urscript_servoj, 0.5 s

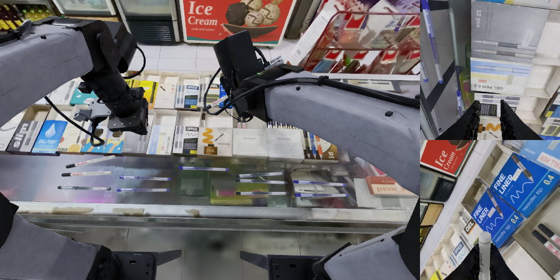R joints 30 101 68 -19 22 82, 424 -63 129, 68 -5 -73, -65 -51 -57, 11. L joints -6 100 77 -67 6 -100, 311 178 113, -1 -11 -99, 100 6 -2, 21. Camera 57 7 558, 45 1 -89, 2 -100 0
servoj([0.5182, 1.7620, 1.1905, -0.3275, 0.3833, 1.4314]) # right
rq_move(224) # right
servoj([-0.1057, 1.7375, 1.3493, -1.1748, 0.1118, -1.7526]) # left
rq_move(197) # left

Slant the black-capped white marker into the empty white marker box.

servoj([0.4798, 1.7812, 1.2167, -0.3411, 0.3539, 1.1480]) # right
rq_move(254) # right
servoj([0.0738, 1.5938, 1.1823, -1.1179, 0.1101, -1.5539]) # left
rq_move(195) # left
